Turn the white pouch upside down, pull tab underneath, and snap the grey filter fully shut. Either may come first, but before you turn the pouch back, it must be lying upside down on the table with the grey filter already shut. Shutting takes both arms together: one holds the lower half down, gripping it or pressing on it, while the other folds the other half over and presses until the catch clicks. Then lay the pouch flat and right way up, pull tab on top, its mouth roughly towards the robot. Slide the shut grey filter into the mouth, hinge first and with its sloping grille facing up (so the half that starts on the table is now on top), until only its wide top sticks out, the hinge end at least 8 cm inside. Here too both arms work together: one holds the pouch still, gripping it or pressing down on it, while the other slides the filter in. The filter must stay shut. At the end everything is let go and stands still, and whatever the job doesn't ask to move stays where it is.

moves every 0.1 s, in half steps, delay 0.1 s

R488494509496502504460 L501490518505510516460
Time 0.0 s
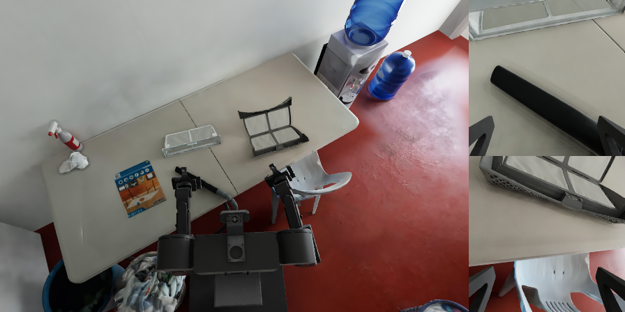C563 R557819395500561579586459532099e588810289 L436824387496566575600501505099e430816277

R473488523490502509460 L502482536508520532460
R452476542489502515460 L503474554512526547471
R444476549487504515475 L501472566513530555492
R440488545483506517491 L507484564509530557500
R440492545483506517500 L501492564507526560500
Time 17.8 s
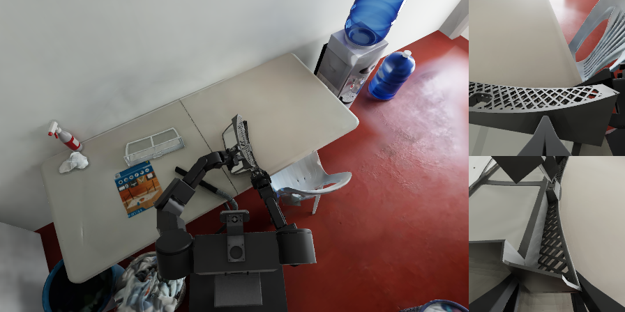C563 R529834401478543588592480533045e577814291 L512810408580553529534500406000e419784340

L535542516496512510500
R490502496 L522550507496506508500
R486502495 L512560501496502508500
R486504495 L500554498496500508500
R488502495 L490546498496500508500
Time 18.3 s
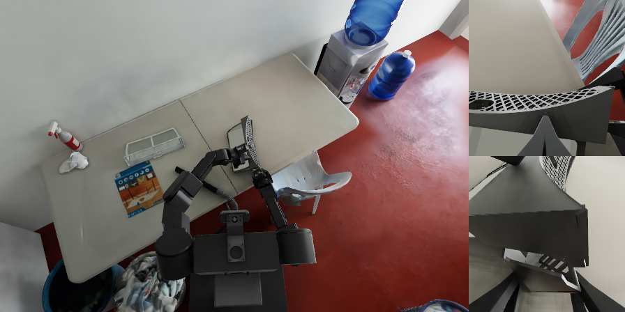C563 R531834402480543588593479532045e578814291 L520815411581555523526501404000e427780347

L490508500
L488498497
L486492497
L488486495
L486484497
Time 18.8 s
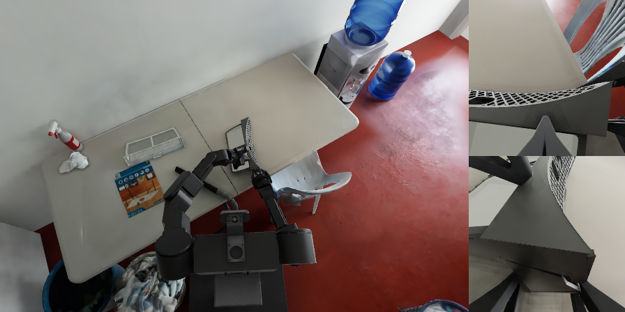C563 R530834401478543588592480533045e578814291 L519819411578558522527500404000e428780347

L486480497
R504502500 L488478497
R504502500 L490476500e488504493
L490478502e490504494
L494484500
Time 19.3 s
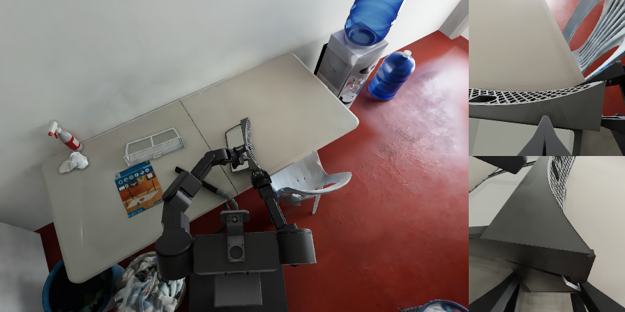C563 R529834401478543588592480533045e577814291 L517816411578559521527500404000e427780347

L498492496
L496494496
L496492498
L496492498
L494494500
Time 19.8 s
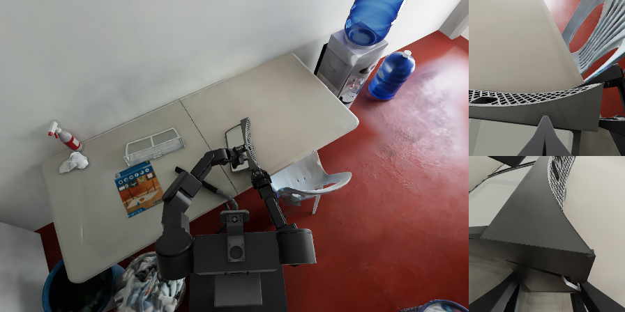C563 R529834401478543588592480533045e577814291 L518815410578559521526500404000e426781346

L494498502
L496500502
hold
hold
L480480497498498498530
L460460492494496498530
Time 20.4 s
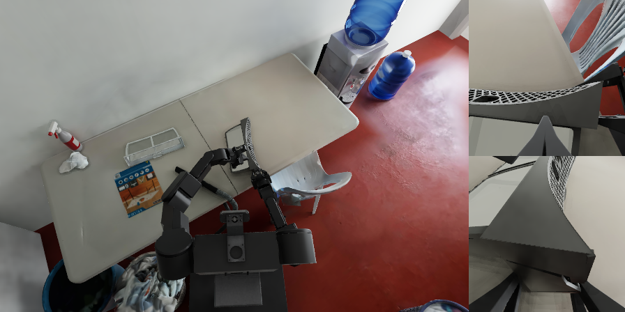C563 R529834401478543588592480533045e577814291 L516814410578559521526500404004e425781346

L432452493486486493522
L424458490477476487500
R500496500500500498490 L418474488467470482500
R502492498500500494490 L417486486461466480500
R504476496503500484490 L412488492461460480500
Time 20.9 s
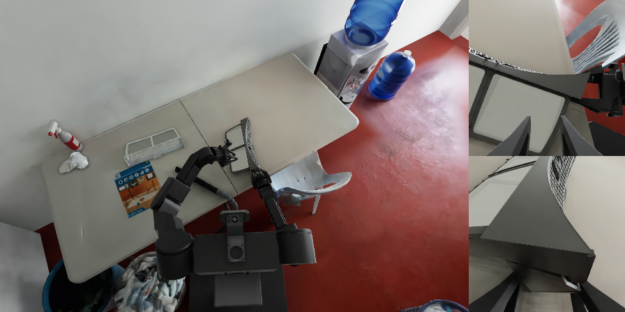C563 R529834401478543587592480533045e577814291 L499805408580556523543474414028e412784337

R508462492505500476490 L410488494463460480500
R513444489508500466490 L412488492465460478500
R517430487510502456490 L412488496467458478500e475532435
R513424487510500454490 L410490496469456476500e481532433
R509422488512498455490 L412490498469454472500
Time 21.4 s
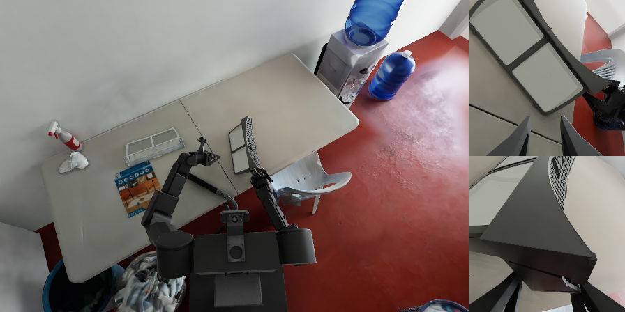C563 R532825398493546589583454531045e580813292 L474804408578551536562438452028e403790321

R508424490512498455490 L406494499473452477500
R508426492512500457490 L402494503475450477500
R502428492514498455490 L408496501479450477500
R502430492514498455490 L406500505481448477500
R500436490514498457490 L408502505485448475500
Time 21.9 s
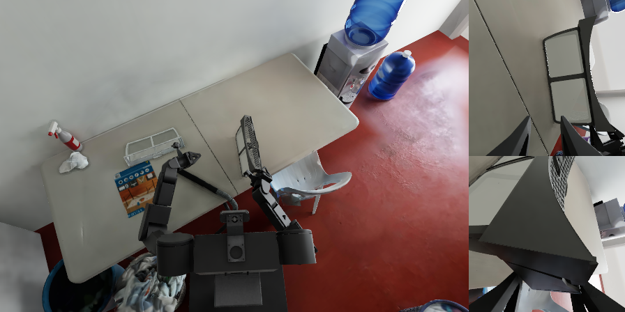C563 R535813393513541590556422528044e585810297 L449804409567546558557418500028e400796308

R500440490514498457490 L405504509487446477500e530534463
R498448490512498457490 L411508510489444477500e544540470
R500450492512498457490 L423506514495442476500
R500458490512498457490 L425512510497442480500
R503464488512500455490 L419516512497442482500
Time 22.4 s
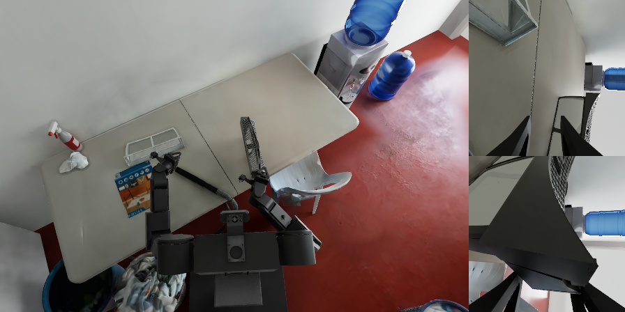C563 R536805389527528592518404523044e588807303 L423806412537543582532411533028e406803300

R501476488510498454490e502496508 L423518514499442482500
R498482490510498456490e498500502 L421522516501440484500
R499496486508502460490 L425526518501440486500
R493506484508500456490 L427530524501440486500
R497516486506500454490 L434530531501444488500
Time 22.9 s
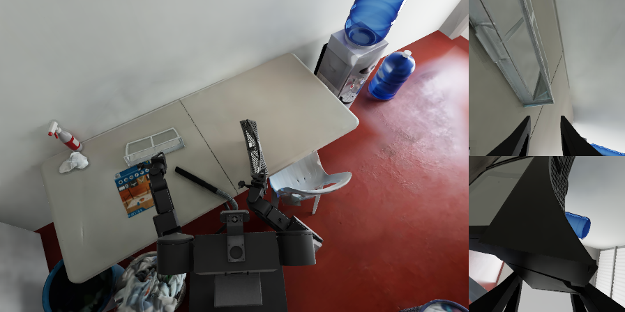C563 R536802385535509593478404517044e589806305 L398809415491540591501409541028e420809301

R504518490506502452490e498504492 L438538533498450490500
R504518496506502458490e493508486 L462540538498470492500
R502524490501504472490 L482540539496486492500e526486549
R496510498501502484490 L499534524494494494500e521492531
R496506502 L515522517498500492500
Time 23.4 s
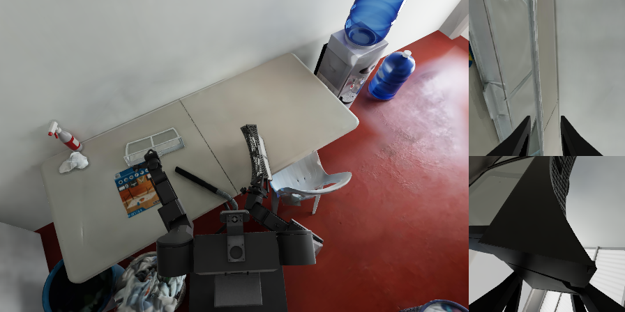C563 R537806382536493593448415513044e590807304 L383813421463539584487408537028e429808312

R500502504 L520514509
R500500504 L516514507
R498500506 L516514507
R498500506 L516514507
R498500504 L514510507
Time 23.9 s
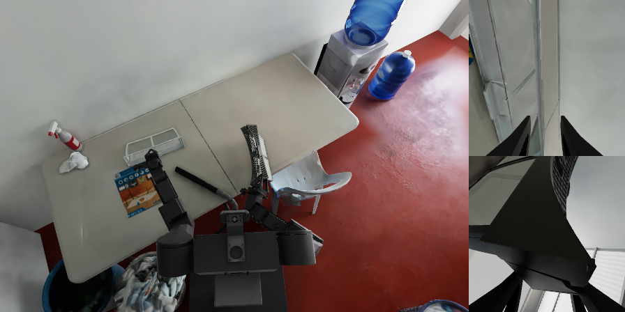C563 R536807381535493593447417514044e589807304 L384815422464541584485409538028e430808313

R498496504 L506502504
R500496502 L502498504
R500496502
R500496502
R500496502
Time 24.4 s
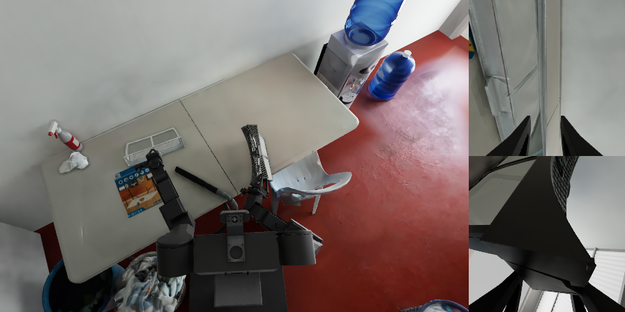C563 R536807382536493593446417514044e589807304 L385816423465541584484409538028e431808314

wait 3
L497508516
L494514532498498500500
L492520540
L488518537
L489522523
L481520515
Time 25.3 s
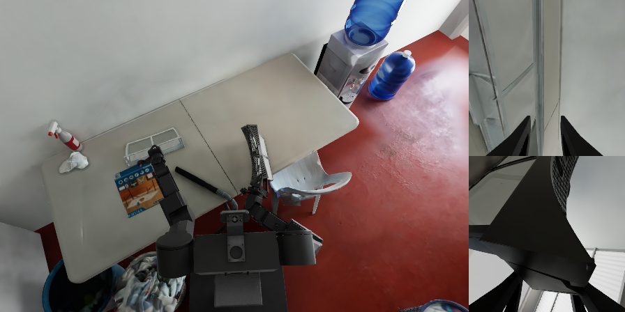C563 R536807382536493593446417514044e589807304 L386819431465541584483409537028e431805320

L477512513
L477506513
L479504511
L480504503
L480504503
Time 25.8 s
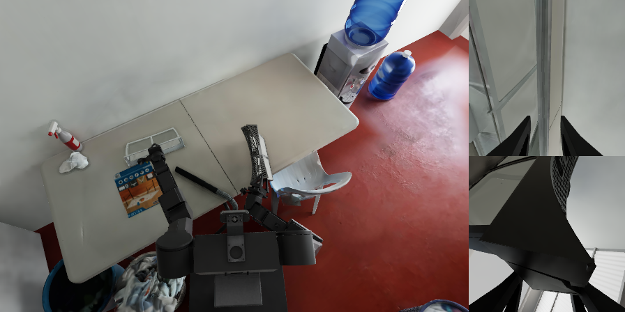C563 R536807382536493593446417514044e589807304 L384822435465542584482409538028e429802324

L480502505
L478502509
L480500505
L482500497
L484498495
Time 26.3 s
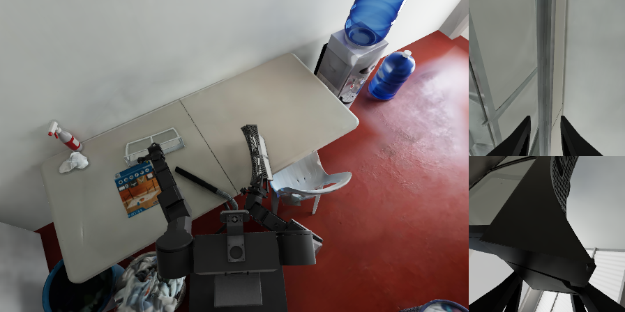C563 R536807382536493593446417514044e589807304 L383823437465542584482409538028e427801325

L484498495
L484498495
L484496495
L488496495
L494498498
hold
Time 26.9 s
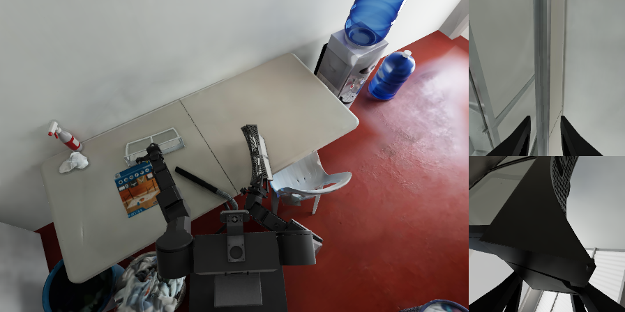C563 R536807382536492593446417514044e589807305 L381823436464542583483409539028e426800325

hold
L500500498500500500471
L500498500500498500471
L498498500502498500485
hold
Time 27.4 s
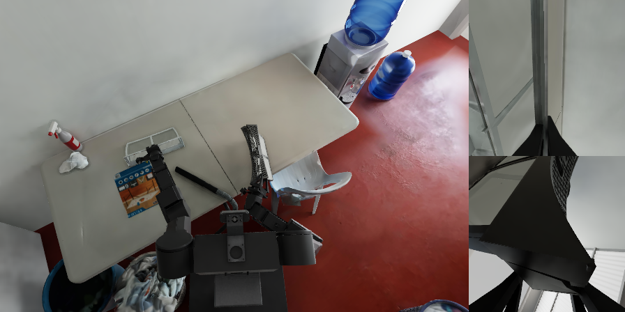C563 R536807382536492593446417514044e589807305 L381823436463542583483409538003e426800325

hold
hold
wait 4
L506476500496502502497
L508452500492504502497
L518412505481514515497
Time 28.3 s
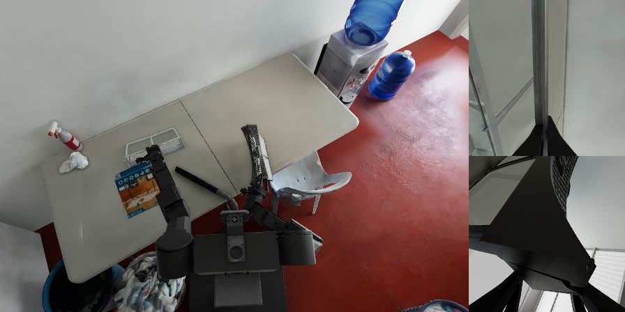C563 R536807382536492593446417514044e589807305 L382822435464545582482411541003e425800326

L529380511475524527497
L541364518476532539497
L539366514480538549497
L545378514481542553497
L547390512483542555497
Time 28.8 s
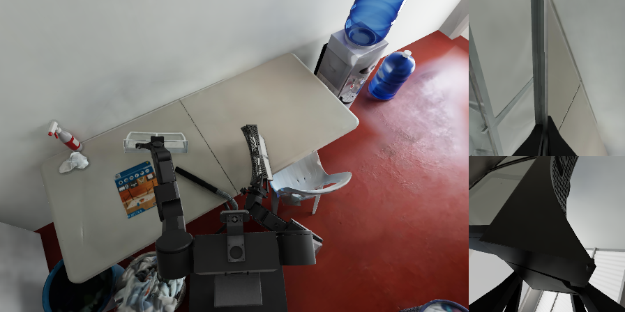C563 R536807382536492593446417514044e589807305 L393803436473560575517426565003e416792330

L553408513485544553497
L554418511487546553497
L554432509487546555497
L552438509489546556497e457438516
L556450509489546554497e469444517
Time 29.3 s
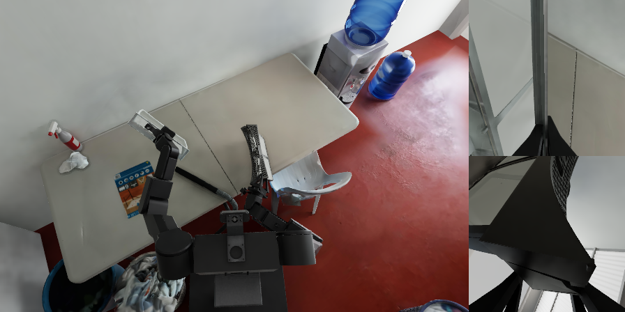C563 R536807382536492593446417514044e589807305 L407788438477562575571458557003e400776334

L560462507490544550497
L556470505491544554497
L552474507493544554497
L554484507493544554497
L554492505493544552497
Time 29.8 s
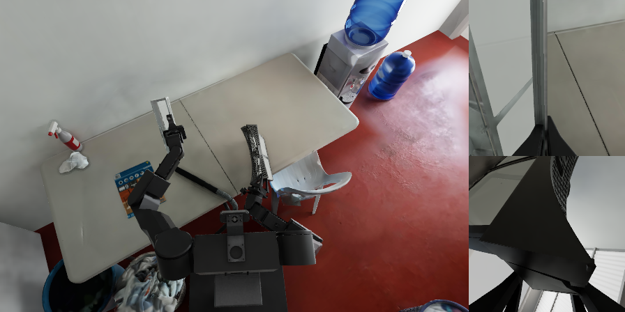C563 R536807382536492593446417514044e589807305 L422784439480561577597503522003e395764338

L554502505495544552497
L552508507497542554497
L554522507497542554497
L552530509497540554497e515486519
L550542508499540554497e523494521
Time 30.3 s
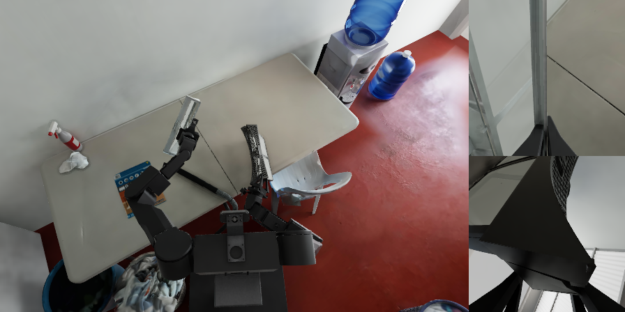C563 R536807382536492593446417514044e589807305 L438789440485557581585550481003e396757343

L554556511499538552497
L560566509501538554497
L561568513503538554497
L557582513507534556497
L553590515513530557497
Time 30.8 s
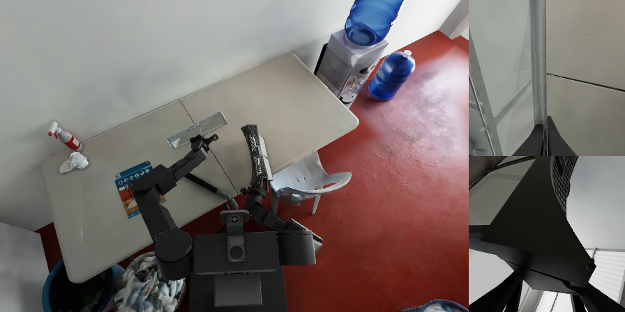C563 R536807382536492593446417514044e589807305 L452806440489549587539582458003e403758348

L544600510514522545497
L532602506514516535497
L508588498507506522497e550556496
L494562502503500512497e532542492
L490520508
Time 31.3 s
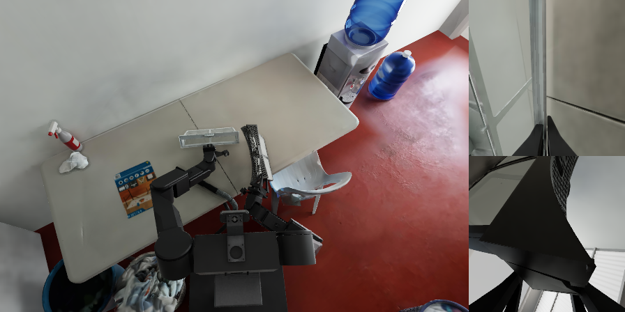C563 R536807382536492593446417514044e589807305 L462827441492536593503593464003e418766353

L491498512
L496496506
L498496506
L498496506
L498496506
L500496504
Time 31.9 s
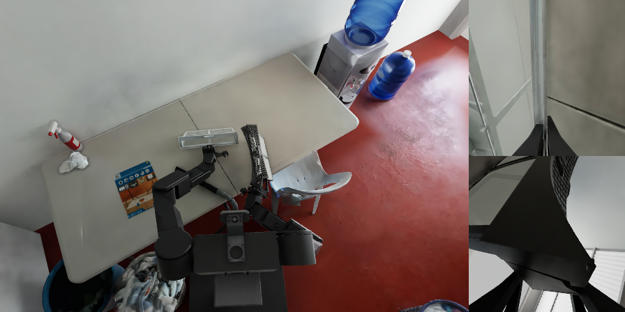C563 R536807382536492593446417514044e589807305 L461829442491535593503594465003e420769352

L502498502
L504498502
hold
hold
hold
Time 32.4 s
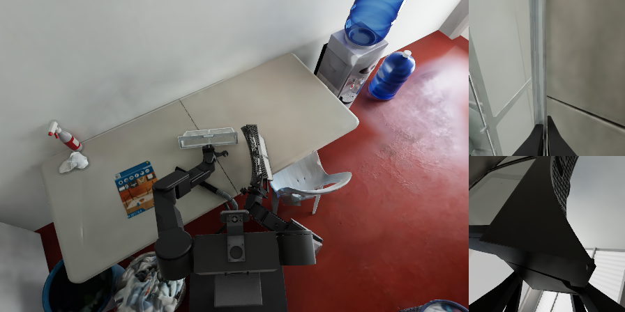C563 R536807382536492593446417514044e589807305 L460829442490535593503594465003e420769352

hold
L502502500498500498521
L502504500494500498521
L500514500484500497516
L500518500476500497500
L500512504474500497500
L500508508472498495500
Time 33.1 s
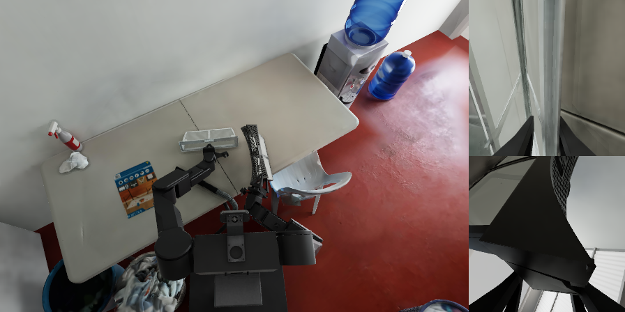C563 R536807382536492593446417514044e589807305 L461834441491548587504588452022e420767353

L498506504472498497500
L498502500472500497500
L498498490476500497500
L499492484482498497500
L502480468488498497500
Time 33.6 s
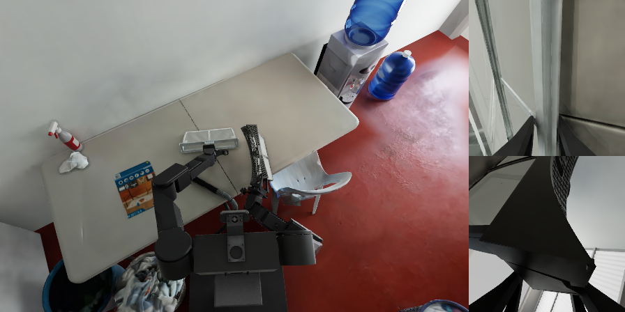C563 R536807382536492593446417514044e589807305 L461837439492569572506573432022e420762355

L506462460494502498500
L508438458498510496500
L512424461500516496500
L530424465500534496500
L544434470500550498500e456458492
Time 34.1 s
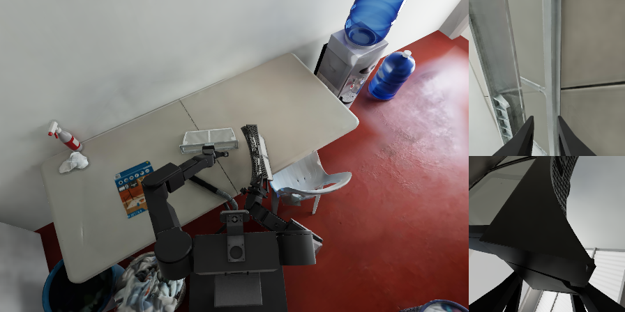C563 R536807382536492593446417514044e589807305 L462828431494572569504569428022e412758353

L547444472502558502500e468456496
L548454468500560502500
L547448474502562504500
L547450474502562504500
L552456470500562506500
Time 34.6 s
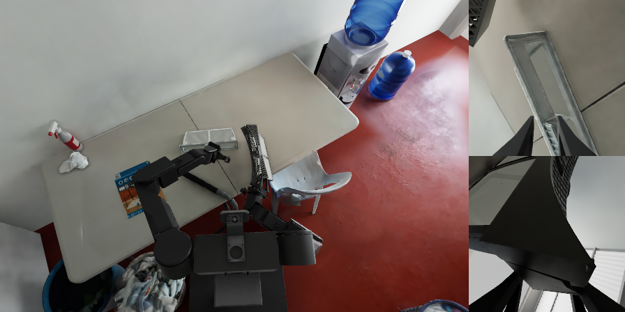C563 R536807382536492593446417514044e589807305 L478813425534571562464570439022e407744355

L556460469500562508500
L572456469502562508500
L594454467502564508500
L610456469502558510500
L611460475502550510500e582464534
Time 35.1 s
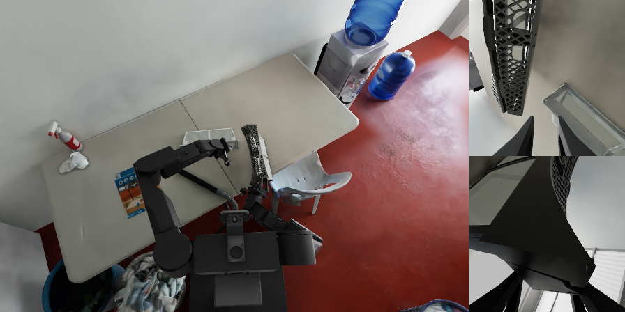C563 R536807382536492593446417514044e589807305 L497801418558574535432567470022e414731360

L595470489504534510500e577476528
L576480494500518508500
L534488500500508504500
L506492508
L486504507
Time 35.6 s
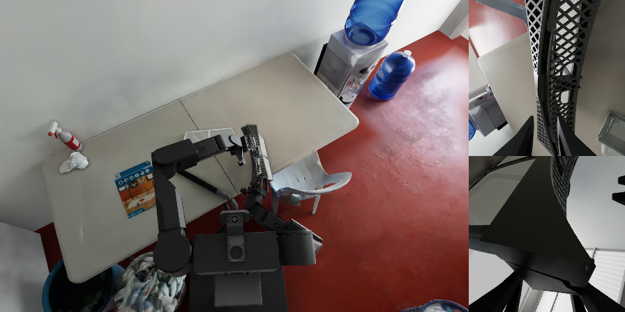C563 R536807382536492593446417514044e589807305 L518794414561576521424564490022e430725366

L482506507
L484506505
L484506505
L486504503
L490504502
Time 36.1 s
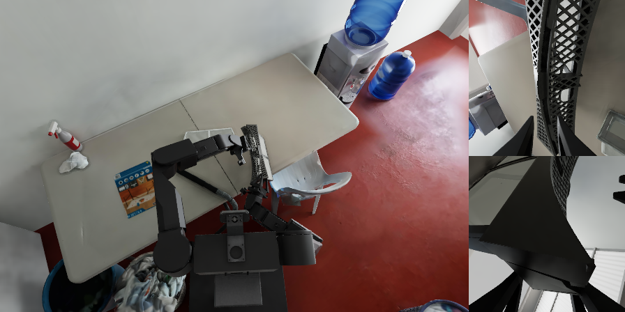C563 R536807382536492593446417514044e589807305 L517794414561576521424564489022e430725366

L496504500
hold
hold
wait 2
L504510500500500500540
L508518504500500500540
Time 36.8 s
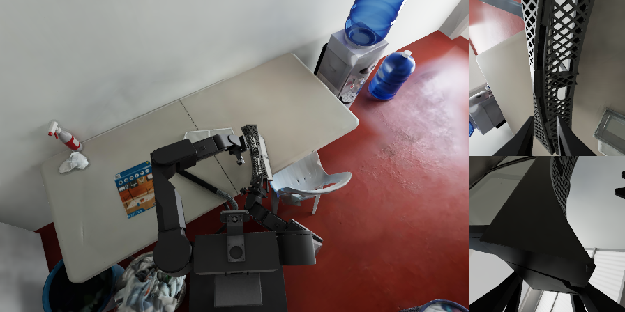C563 R536807382536492593446417514044e589807305 L516795415561577522424564489029e430725366

L512526507500500500540
L518536501498500500540
L534544496498502500532
L542544500500504500515
L544548504
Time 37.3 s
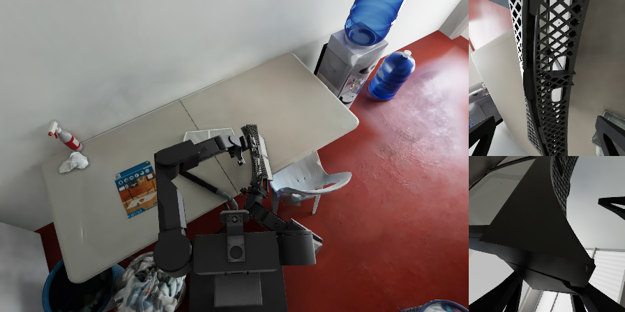C563 R536807382536492593446417514044e589807305 L517801418560576523424564488097e433729366

L540546506
L532538504
L528530503
L526524503
L526524499
